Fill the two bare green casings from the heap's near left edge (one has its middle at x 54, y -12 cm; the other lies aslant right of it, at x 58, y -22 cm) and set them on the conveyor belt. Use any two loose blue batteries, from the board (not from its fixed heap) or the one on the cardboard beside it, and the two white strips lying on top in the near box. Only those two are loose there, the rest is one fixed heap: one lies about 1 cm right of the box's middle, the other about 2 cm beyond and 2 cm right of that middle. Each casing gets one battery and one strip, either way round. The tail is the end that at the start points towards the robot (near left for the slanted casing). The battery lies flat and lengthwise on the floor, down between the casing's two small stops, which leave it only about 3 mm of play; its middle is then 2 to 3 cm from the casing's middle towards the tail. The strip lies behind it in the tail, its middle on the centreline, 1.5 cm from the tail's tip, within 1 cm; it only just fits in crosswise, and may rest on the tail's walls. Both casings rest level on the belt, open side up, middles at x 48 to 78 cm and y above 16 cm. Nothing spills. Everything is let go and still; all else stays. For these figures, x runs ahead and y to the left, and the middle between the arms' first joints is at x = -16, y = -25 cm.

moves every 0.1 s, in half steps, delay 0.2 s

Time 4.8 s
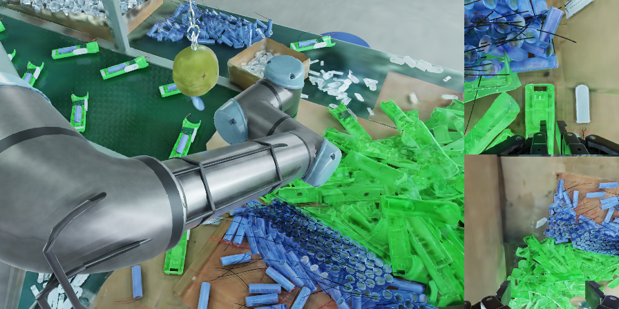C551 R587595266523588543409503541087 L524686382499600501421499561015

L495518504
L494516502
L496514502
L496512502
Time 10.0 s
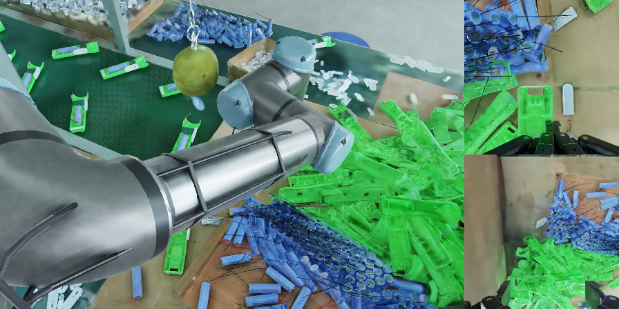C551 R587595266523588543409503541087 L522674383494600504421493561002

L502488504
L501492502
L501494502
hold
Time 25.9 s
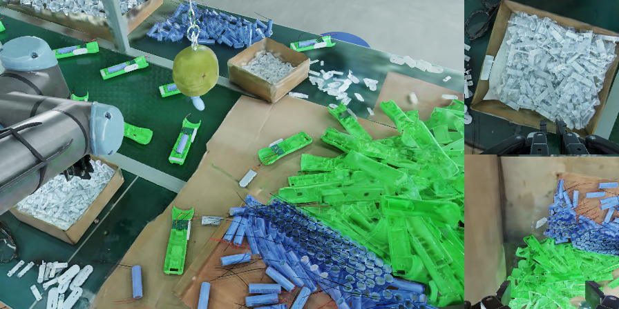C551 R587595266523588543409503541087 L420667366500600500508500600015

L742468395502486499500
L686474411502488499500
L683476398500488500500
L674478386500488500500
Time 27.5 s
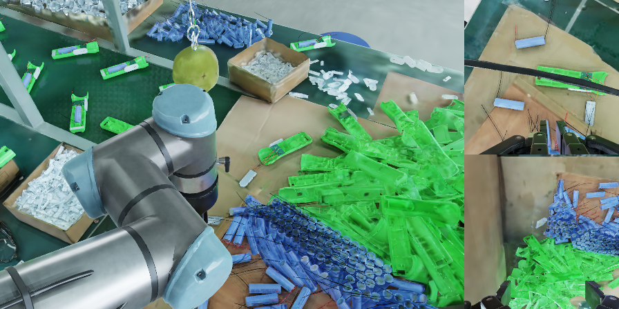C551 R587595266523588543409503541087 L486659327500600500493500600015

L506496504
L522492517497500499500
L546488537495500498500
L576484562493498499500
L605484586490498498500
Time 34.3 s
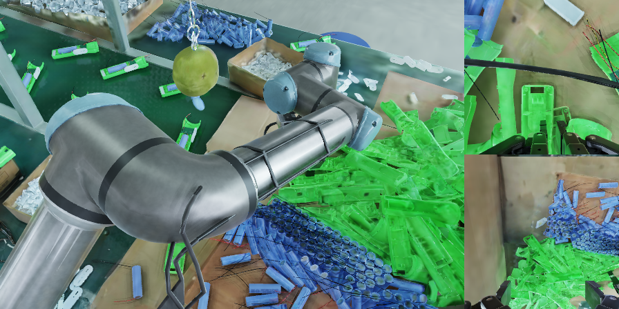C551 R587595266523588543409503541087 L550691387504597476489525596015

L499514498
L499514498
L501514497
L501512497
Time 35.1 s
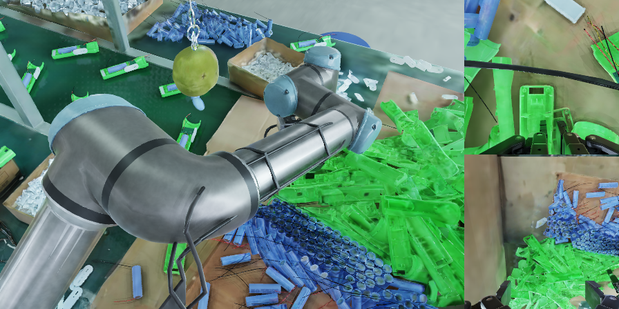C551 R587595266523588543409503541087 L550693386504597475490525596015

L499510498
L499508498
L500506500
L500506500
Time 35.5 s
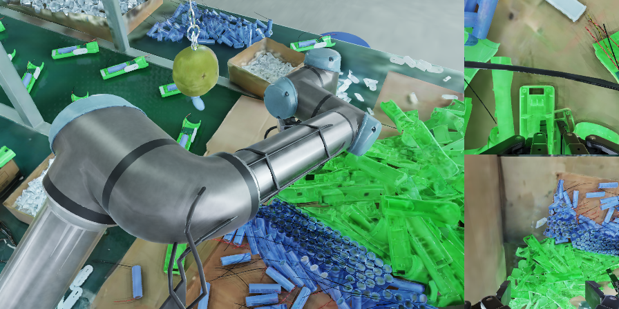C551 R587595266523588543409503541087 L550694386504597475491525596015

L500506500
L500506500
L500506500
L500504500
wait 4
L499504498
L499506498
L499506498
L499506498
L499506498
L499506498
L499506498
L499506498
L499506498
L498506496
L498506496
L498506496
L498506496
L498506496
L498504496
L498504496499500503485
L498504496499500503485
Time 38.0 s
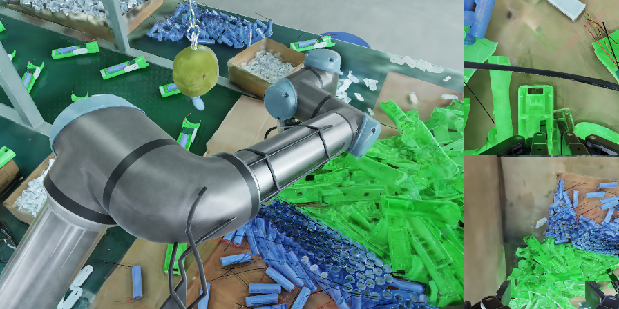C551 R587595266523588543409503541087 L550694386504597476491525597015

L498504496499500503485
L498506496
L497500497
L497500497
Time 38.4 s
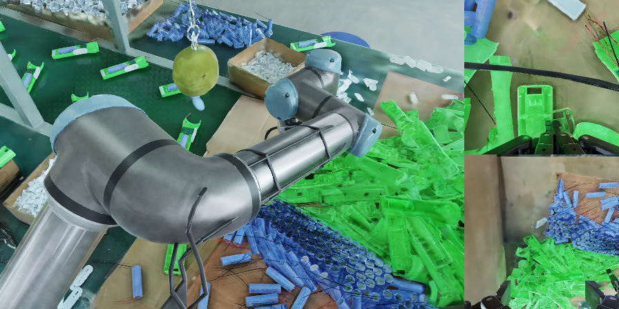C551 R587595266523588543409503541087 L550694386503597476491525597002

L497500497
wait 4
L497488499
L497476499
L497464499
L499452498
L502444499
L502442499
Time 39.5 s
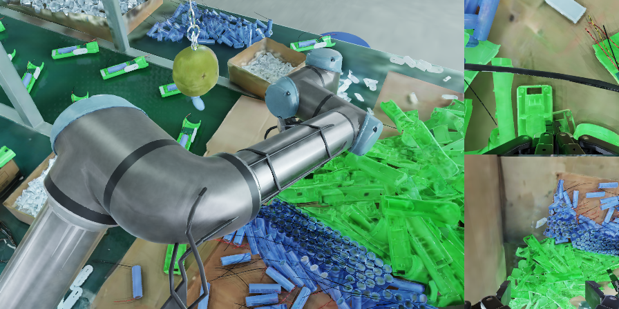C551 R587595266523588543409503541087 L549693386502597475491525596002

L502452499
L502452499
L502450499
L502446499
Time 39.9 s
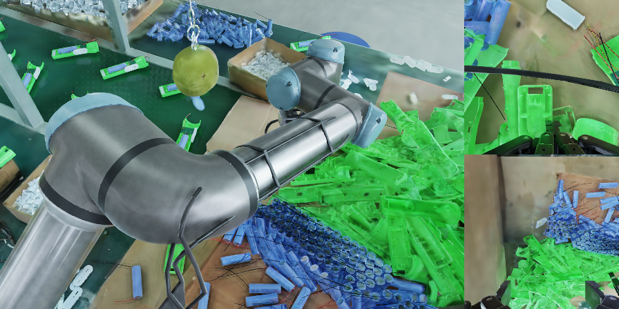C551 R587595266523588543409503541087 L549688386502597475491525596002

L502444499
L502442499
L502442499
L502452499
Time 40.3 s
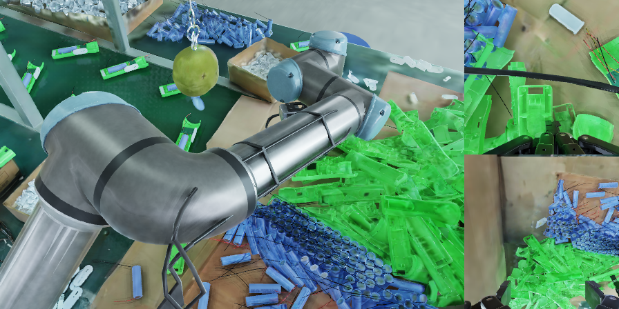C551 R587595266523588543409503541087 L549683386502597475491525596002

L500464500
L500474500
L500482500
L501486502
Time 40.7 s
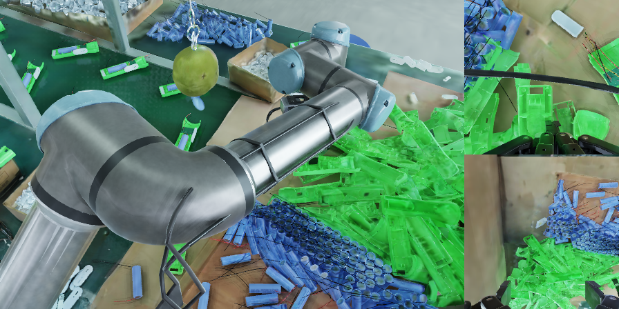C551 R587595266523588543409503541087 L549678385502597475491525596002

L501490502
L501490502
L500492500
L500492500
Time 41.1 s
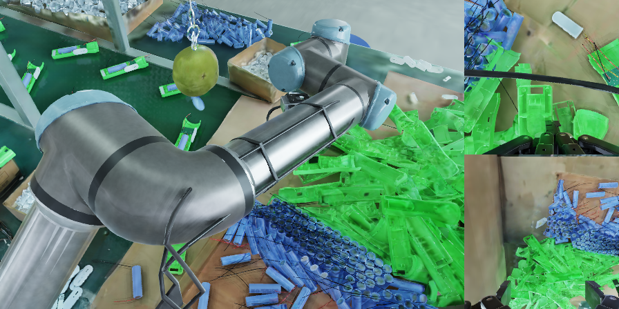C551 R587595266523588543409503541087 L550677386502597475491525596002

L500492500
L500492500
L500492500
L500492500
L500492500
L500494500
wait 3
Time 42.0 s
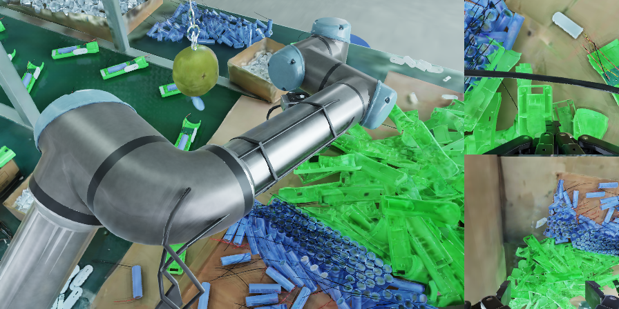C551 R587595266523588543409503541087 L550676385503597475491525596002

hold
L497500497
L491490489
L478476474504502500498
L463458457506502500498
L443442437509504501498
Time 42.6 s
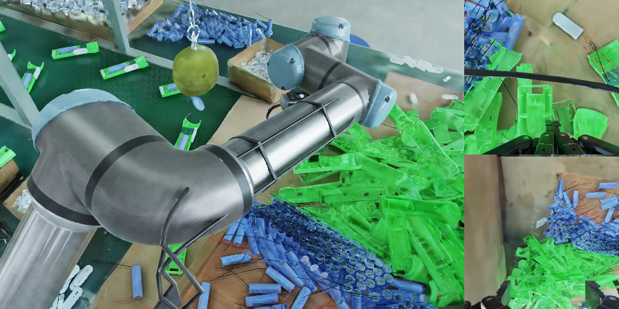C551 R587595266523588543409503541087 L549675385503597475491525596002

L424432417512504502498
L406426399514504503498
L385426381514504503498
L368430366517504504498
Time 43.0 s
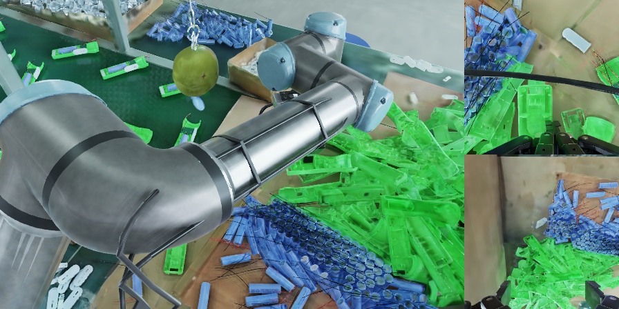C551 R587595266523588543409503541087 L543669379503598478492522597002

L350440354519504503498
L338454346519504503498
L328470342518504501498
L324488344518504501498
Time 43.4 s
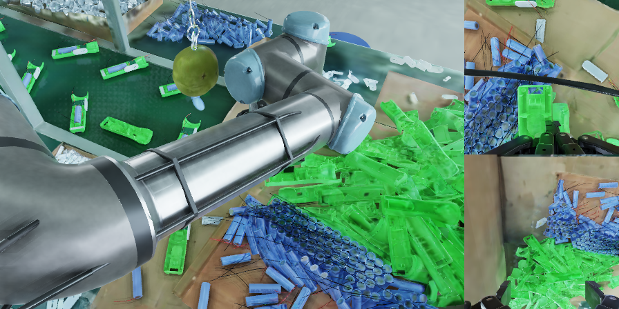C551 R587595266523588543409503541087 L528660364501599485493515599002

L326506347518504501498
L332520358516504502498
L345530372516504502498
L365534390513502501498
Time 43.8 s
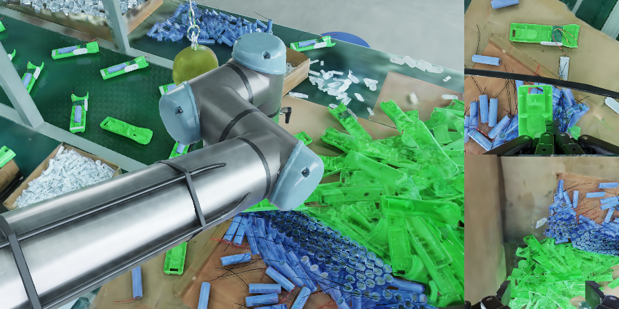C551 R587595266523588543409503541087 L508657345501600493494507600002

L389534412511502500498
L419528436507502501498
L448520459
L468514476
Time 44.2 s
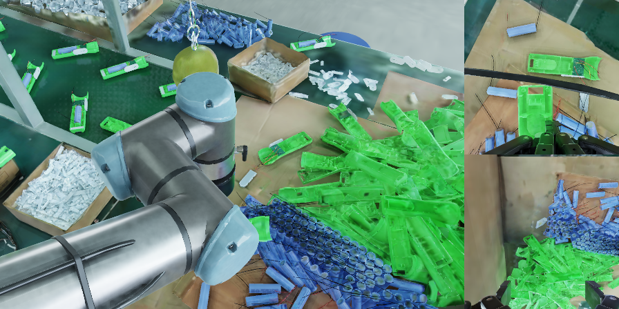C551 R587595266523588543409503541087 L491660331500600498495502600002

L484508487
L493506494
L497504497
hold
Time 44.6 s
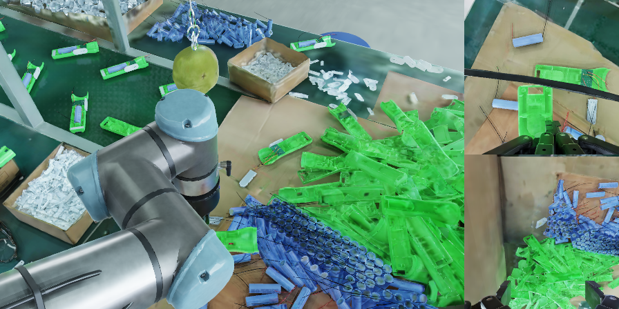C551 R587595266523588543409503541087 L486662327500600500496500600002

hold
L493502505
L481502521
L459504547500506500498
L428506578500508500498
L398506608500512500498
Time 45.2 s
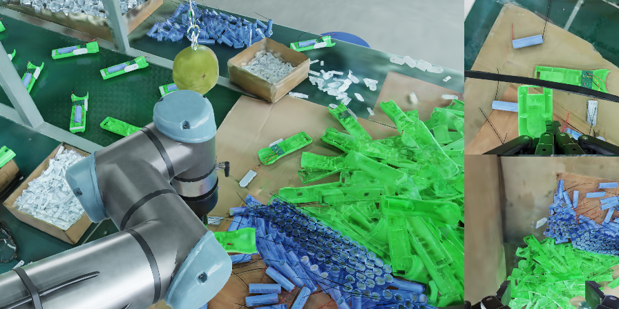C551 R587595266523588543409503541087 L485662328500600500496500600002

L363508629500516500498
L329512641500518500498
L300514644500520500498
L275518642500520500498
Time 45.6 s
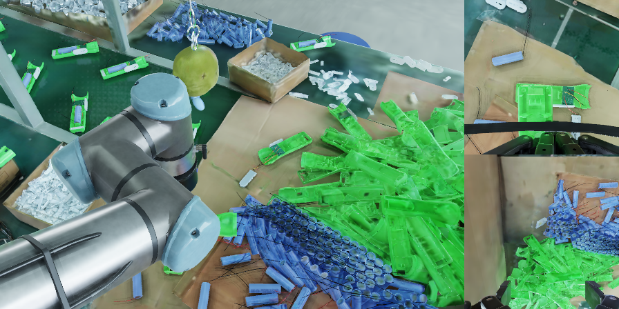C551 R587595266523588543409503541087 L474663339500600500501500600002

L321516605500516500498
L310518595500516500498
L304518582500516500498
L292520574500516500498
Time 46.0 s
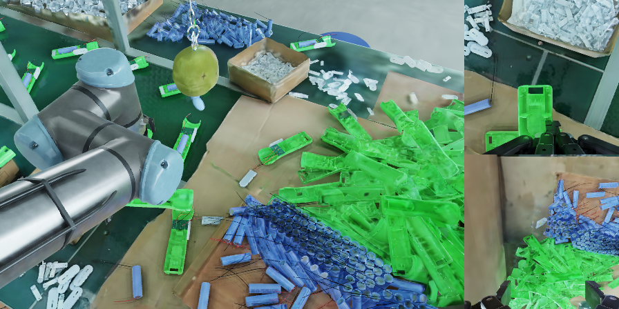C551 R587595266523588543409503541087 L450664355500600500509500600002

L294520562500516500498
L318518546500514500498
L359516531500510500498
L406510520500506500498
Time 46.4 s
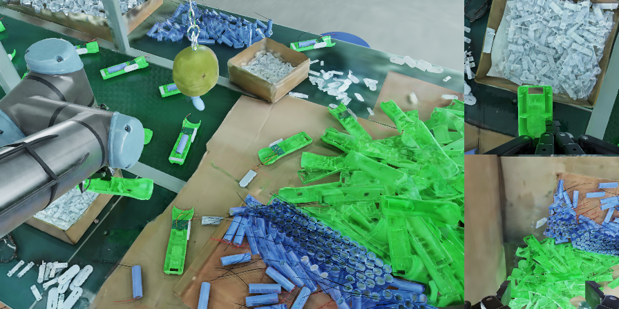C551 R587595266523588543409503541087 L427667364500600500515500599002

L444506511
L470504506
L486502504
L493502503
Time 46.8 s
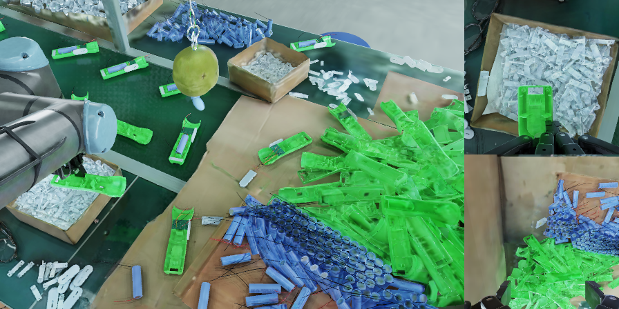C551 R587595266523588543409503541087 L414668367500600500518500598002

L497500503
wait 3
L499500509
L503498527500502500498
L507496558500504500498
L511494595500508500498
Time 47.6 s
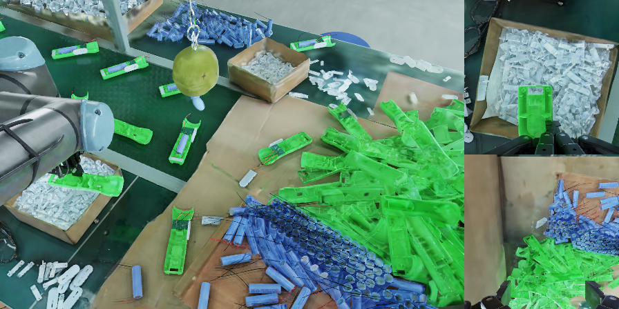C551 R587595266523588543409503541087 L412668368500600500518500598002

L518494631500510500498
L523496664500512500498
L526504691500514500498
L530514713500516500498
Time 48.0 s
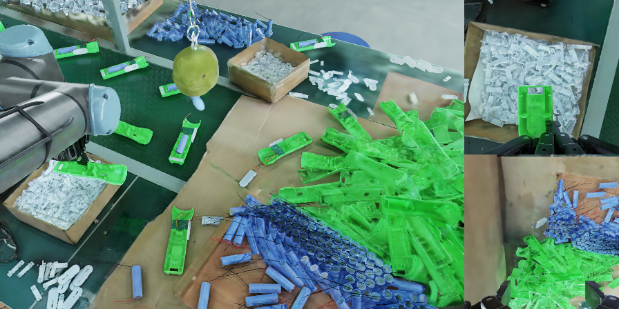C551 R587595266523588543409503541087 L414667378500600500521500598002

L533526725500518500498
L534540731500518500498
L535554728500520500498
L533566720500520500498
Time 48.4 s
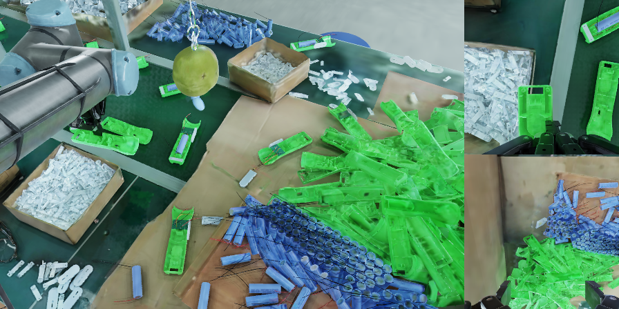C551 R587595266523588543409503541087 L417668402500600500527500596002

L532578706500520500498
L530586685500518500498
L527588662500516500498
L523588638498516501498
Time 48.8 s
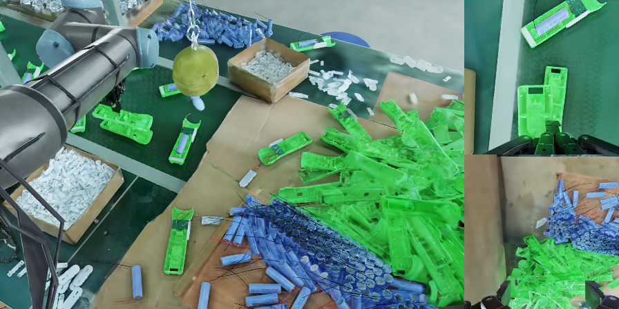C551 R587595266523588543409503541087 L421675429500600500535500594002

L521580613498514501498
L517570588498512501498
L513554562500508500498
L509536537
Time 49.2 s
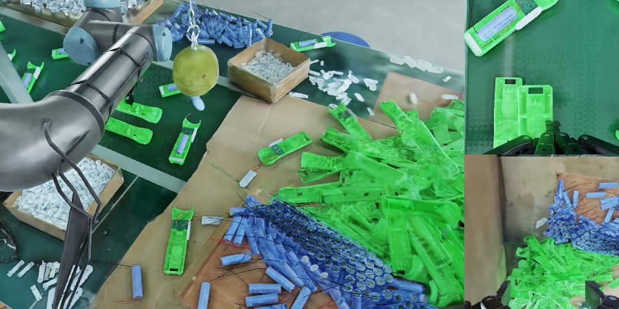C551 R587595266523588543409503541087 L423685447500600500541500591002

L505522522
L504512509
L502506506
L503504501
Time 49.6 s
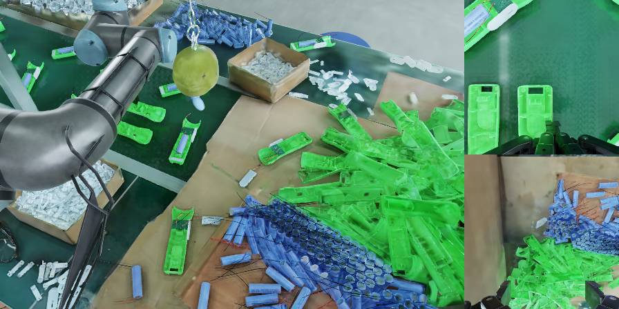C551 R587595266523588543409503541087 L424690453500600500543500590002

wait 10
L500504500
L500508500
L500510500
L500510500
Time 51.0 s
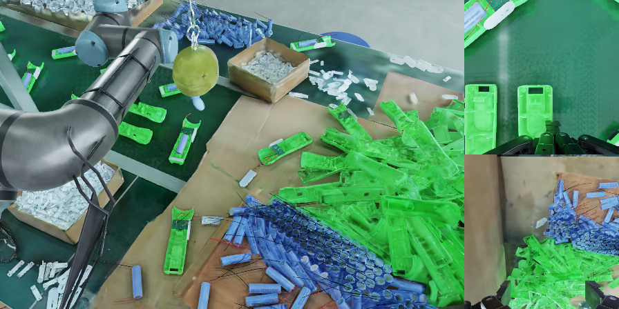C551 R587595266523588543409503541087 L425691453500600500543500590002

L500510500
L498510501
L498510501
L498510501
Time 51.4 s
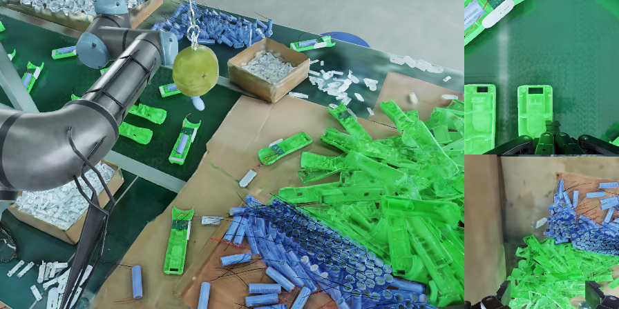C551 R587595266523588543409503541087 L425692453500600500543500590002

L498508501
L498508501
L500508500
L500508500
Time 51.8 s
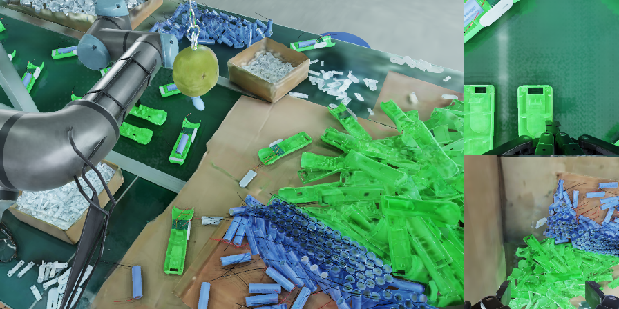C551 R587595266523588543409503541087 L425693453500600500543500590002

L500508500
L500508500
L498508501
L498508501
